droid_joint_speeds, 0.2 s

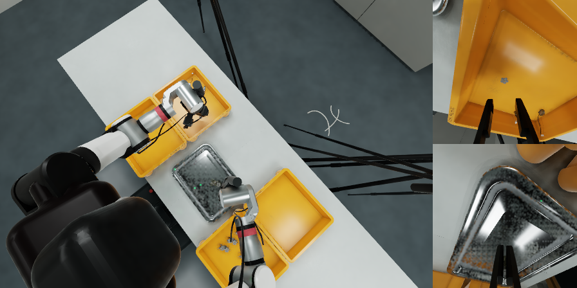R joints -62 -40 62 -88 -60 70 32, 304 -76 56, 0 0 -100, -86 -51 0, 3. L joints -52 27 4 -63 20 84 -123, 446 306 82, -8 -4 -100, -50 86 0, 32. Camera 301 -21 1019, 12 14 -98, 78 -63 0

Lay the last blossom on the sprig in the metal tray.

[0.00, 0.00, 0.00, 0.00, 0.00, 0.00, 0.00, 1.00, -0.02, -0.04, -0.04, 0.23, -0.02, -0.23, 0.03, 0.35]
